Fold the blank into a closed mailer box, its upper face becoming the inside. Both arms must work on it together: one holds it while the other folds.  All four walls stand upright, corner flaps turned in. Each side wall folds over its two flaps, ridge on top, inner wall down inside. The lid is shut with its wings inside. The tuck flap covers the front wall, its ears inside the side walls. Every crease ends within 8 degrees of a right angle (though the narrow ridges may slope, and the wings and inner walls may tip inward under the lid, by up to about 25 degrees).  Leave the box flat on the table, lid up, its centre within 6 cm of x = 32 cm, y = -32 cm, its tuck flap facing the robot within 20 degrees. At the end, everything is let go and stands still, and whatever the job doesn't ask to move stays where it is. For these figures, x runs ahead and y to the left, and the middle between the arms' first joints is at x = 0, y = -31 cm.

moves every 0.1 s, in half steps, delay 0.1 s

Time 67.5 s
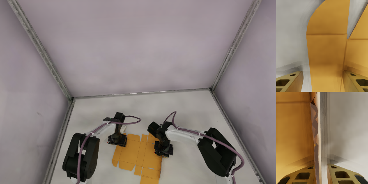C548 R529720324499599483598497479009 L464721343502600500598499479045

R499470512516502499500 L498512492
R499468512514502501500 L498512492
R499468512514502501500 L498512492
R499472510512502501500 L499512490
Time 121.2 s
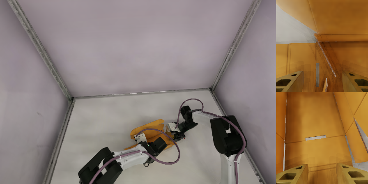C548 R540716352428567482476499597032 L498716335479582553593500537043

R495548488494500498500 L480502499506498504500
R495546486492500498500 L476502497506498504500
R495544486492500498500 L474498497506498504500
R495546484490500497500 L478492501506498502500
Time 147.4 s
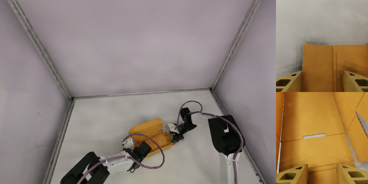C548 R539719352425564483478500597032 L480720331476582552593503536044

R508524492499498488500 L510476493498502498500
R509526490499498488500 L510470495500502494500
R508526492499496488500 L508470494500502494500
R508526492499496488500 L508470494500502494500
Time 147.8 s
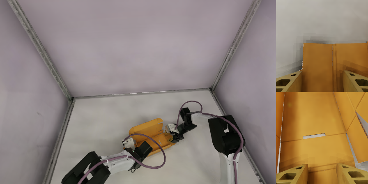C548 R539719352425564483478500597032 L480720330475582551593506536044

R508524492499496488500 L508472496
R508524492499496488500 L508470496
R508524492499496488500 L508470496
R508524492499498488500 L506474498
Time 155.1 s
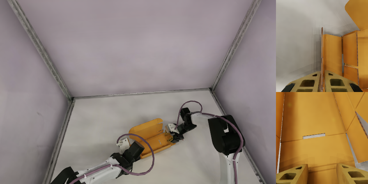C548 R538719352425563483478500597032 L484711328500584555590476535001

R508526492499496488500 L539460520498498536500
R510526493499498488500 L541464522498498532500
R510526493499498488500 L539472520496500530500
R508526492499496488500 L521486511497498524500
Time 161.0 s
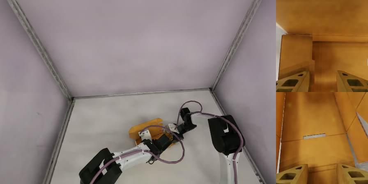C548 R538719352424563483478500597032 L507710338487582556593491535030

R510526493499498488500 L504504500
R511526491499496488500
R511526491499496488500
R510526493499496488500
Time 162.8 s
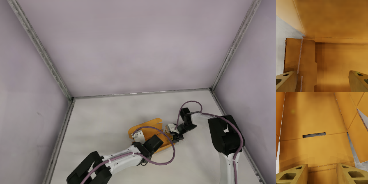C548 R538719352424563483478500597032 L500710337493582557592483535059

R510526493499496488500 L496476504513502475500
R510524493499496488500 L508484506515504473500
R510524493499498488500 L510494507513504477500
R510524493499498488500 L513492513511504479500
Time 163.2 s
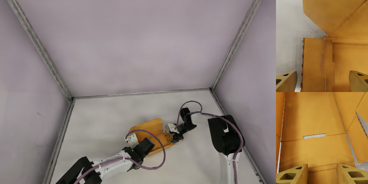C548 R538719352424563483478500597032 L493712333499581558590476535060

R510524493499498488500 L525486519513502481500
R510524493499498488500 L525486517511502485500
R510524493499498488500 L523484513511502485500
R510524493499498488500 L521484511511502483500
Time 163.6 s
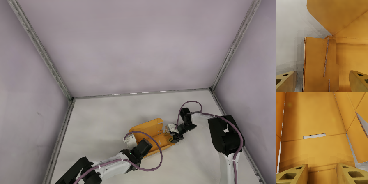C548 R538719352424563483478500597032 L493713334503580560589471535060

R510524493499498488500 L525488511511502477486
R510524493499496488500 L531484514513502473486
R508524492499496488500 L531478518513502473492
R510524493499498488500 L531474518511500477493
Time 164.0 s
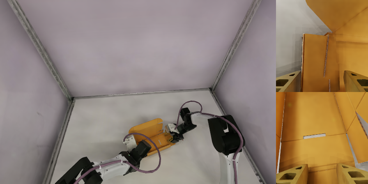C548 R538719352424563483478500597032 L493715334506579561588467533047

R510524493499498488500 L531474518509500482493
R510524493499498488500 L527474515509500484500
R510524493499498488500 L525476515507500486500
R510524493499498488500 L525476513507500486500
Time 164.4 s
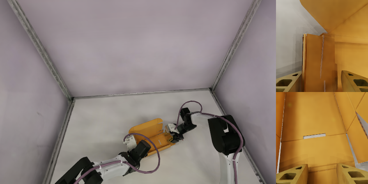C548 R538719352424563483478500597032 L495714335510577563587463532041

R510524493499498488500 L523478513507500488500
R510524493499498488500 L523478513507500488500
R510524493499498488500 L523478513507500488500
R510524493499496488500 L521478511507500488500
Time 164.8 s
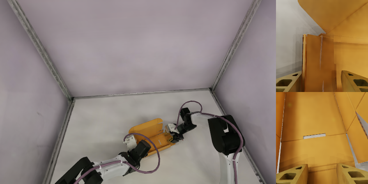C548 R538719352424563483478500597032 L495714335511577563587462532041

R508524492499496488500 L517480511505498490500
R510524493499498488500 L514484509504498492500
R510524493499498488500 L510486507502500494500
R510524493499498488500 L506492504
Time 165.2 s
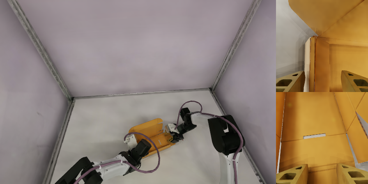C548 R538719352424563483478500597032 L497712336513575565585458532041

R510524493499498488500 L502496500
R510524493499498488500 L502496500
R510524493499498488500 L502496500
R510524493499496488500 L502496500
R510524493499496488500 L502496500
R510524493499498488500 L502496500
R510524493499498488500 L502496500
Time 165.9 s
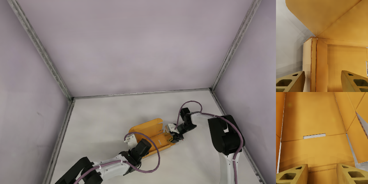C548 R538719352424563483478500597032 L497712336513575565585457532041

R510524493499498488500
R510524493499498488500
R510524493499498488500
R510524493499498488500 L500500500495500514500
R510524493499498488500 L498502500490500530500
R510524493499496488500 L496508500486500543500
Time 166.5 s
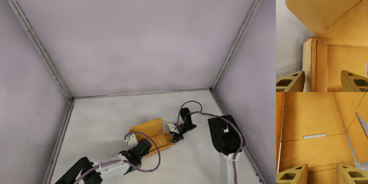C548 R538719352424563483478500597032 L498711337512576564585459533041

R511524491499496488500 L492522498483500553500
R510524493499498488500 L488538491481502559493
R511524491499498488500 L487540487479502561493
R510524493499498488500 L487538485483504549490
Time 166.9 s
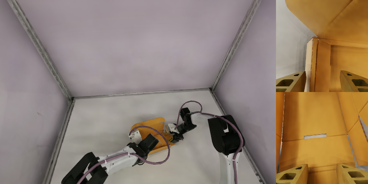C548 R538719352424563483478500597032 L498710338495582557591480536036

R511524491499498488500 L489534485490504538494
R511524491499498488500 L487532485495504524489
R510524493499498488500 L487532487497504520492
R511524491499496488500 L487530485497504516488
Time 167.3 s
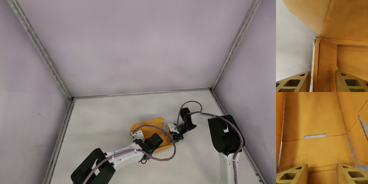C548 R538719352424563483478500597032 L496711338484583553593494537024

R510524493499496488500 L487530485497504514492
R511524491499498488500 L487530485497504512490
R510524493499498488500 L487530487497504510494
R511524491499498488500 L489530487497504510494
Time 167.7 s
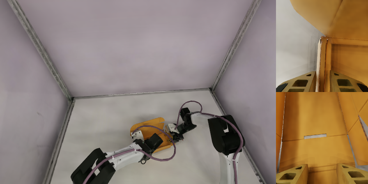C548 R538719352424563483478500597032 L495712337481583553593497537011

R510524493499498488500 L493528488498504508500
R511524491499498488500 L493528490498504508500
R511524491499498488500 L496526492
R510524493499496488500 L496524492
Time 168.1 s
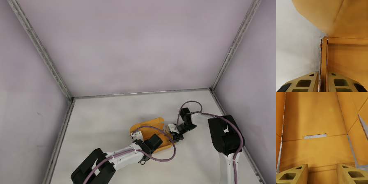C548 R538719352424563483478500597032 L494712337480583552593499536007

R510524493499496488500 L496524492
R511524491499498488500 L498522492
R510524493499498488500 L498520494
R510524493499498488500 L498516494
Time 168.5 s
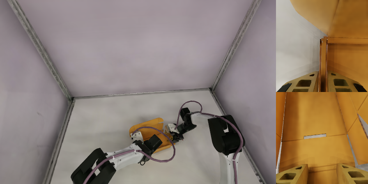C548 R538719352424563483478500597032 L493714336480583552593499536007

R510524493499498488500 L498510496500502504507
R511524491499498488500 L498508496
R511524491499498488500 L498508496
R511524491499498488500 L498508496
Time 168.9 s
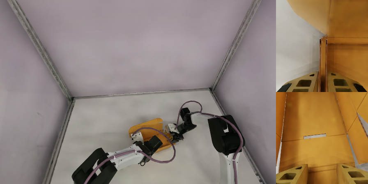C548 R538719352424563483478500597032 L493714336480582553593500536006

R510524493499496488500 L498508496
R510524493499496488500 L498508496
R510524493499498488500 L498508496
R510524493499498488500 L498506496
R511524491499498488500 L498506496
R510524493499498488500 L498506496
R510524493499498488500 L498506496
R505510490499498488500 L498506496
R499496490499498488500 L498506496
R502484492499496488500 L498506496
R504472492499496488500 L498506498
R532464500499496488500 L498506498
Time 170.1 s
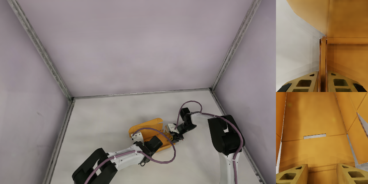C548 R538719352425563482477500597032 L494714336479582554594500535006

R562458505501498490500 L498506496
R570456508500498492500 L498506496
R583448515 L498504496
R589440521 L498504496
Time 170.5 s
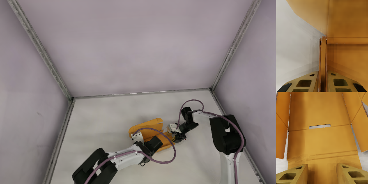C548 R544719352429568481476502597032 L494714336479582554594500535006

R573442516 L498506496
R553454491498512506540 L498504498
R534468466496526508540 L500500498498502500500
R525470451497536510540 L506502498498508500500
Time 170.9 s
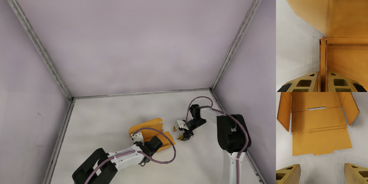C548 R554717353429568482478503598061 L494714336479582554594500535006

R521452475509546513522 L512502499498512500500
R520450495515548511513 L520502501496520500500
R518454509517548513500 L526502501496524500500
R513454519517540513500 L524502499496524502500
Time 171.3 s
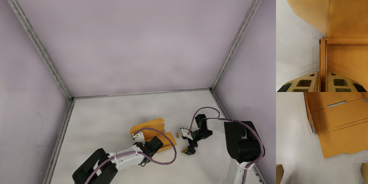C548 R557719341427567491496508600092 L496714337483581556595500530006

R511454523517536513500 L518502497494520502500
R511454523515530513500 L510502497494514502500
R513454519515528511500 L504502496494510504500
R513456517513526511500 L504502494494510504500
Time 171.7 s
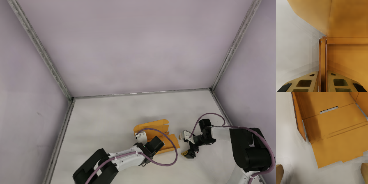C548 R558719339425566503509506599092 L499714338488581557597499523006

R513456515513526511500 L502502494494508504500
R511456521514520509500 L500502494494508504500
R509456525514514509500 L498504494494506502500
R506456528514510507500 L498508494494504502500
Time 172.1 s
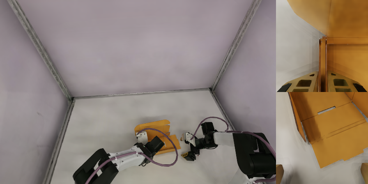C548 R559719337425565510519507598092 L500714338489581557598499520006

R507456526514508507500 L496508494494504504500
R509458525514506507500 L494508492494502504500
R509458525514506507500 L492506492494502504500
R505460522514504505500 L492508492494502504500
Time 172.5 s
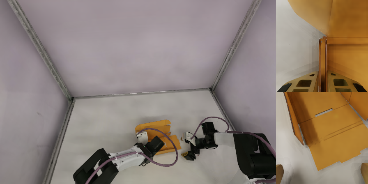C548 R559718338425565512522507597092 L501714338490581558598499519006

R499468516512500505500 L492508492494502504500
R495478510508498504500 L492506492494502504500
R498490506 L492506492494502504500
R498494506 L492506492494502504500
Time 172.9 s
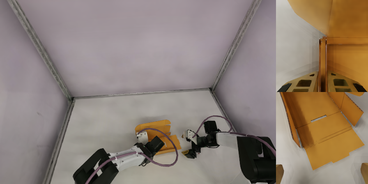C548 R560714339424563516523503597092 L501714338490581558598499519006

R500494506 L492506492494502504500
R500496506 L492506492494502504500
R502498506 L492506492494502504500
L494506494
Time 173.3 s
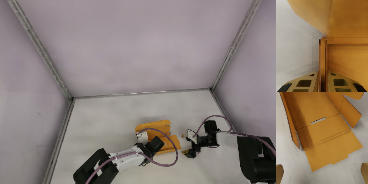C548 R560714340424562516523503597092 L501714338490581558598499519006

L494506494
L494506494
L494506494
L494506494
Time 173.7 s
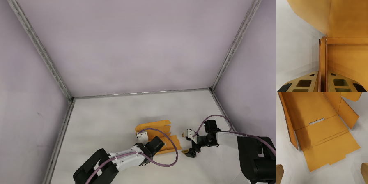C548 R560713340424562517523501597092 L501714338490581558598499518006

L494506494
L494506494
L494506494
L494506494
L494506494
R480508501 L494506494
R460514502 L494506494
R442520503498498500500 L494506494
R432528498 L494506494
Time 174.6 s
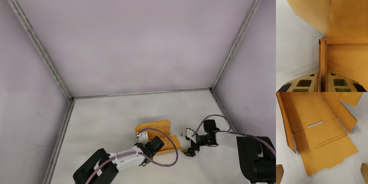C548 R557712342423561518522499598092 L501714338490581558598499518006

R452534505492502498500 L494506494
R473532515492506496500 L494506494
R487526525494506496500 L494506494
R488518535498506494500 L494506494
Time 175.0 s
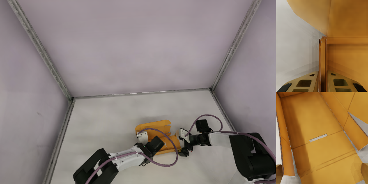C548 R550715342422561515520502598092 L501714338490581558598499518006

R484510539500504494500 L494506494
R482512533 L494506494
R479514519498488494500 L494506494
R477516509498474494500 L494506494
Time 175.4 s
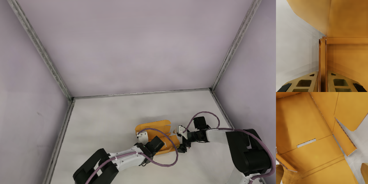C548 R548715348422560516520501598093 L501714338490581558598499518006

R476516499496462494500 L494506494
R475518481492454496500 L494506494
R480520463488464497500 L494506494
R484520455486476499500 L494506494
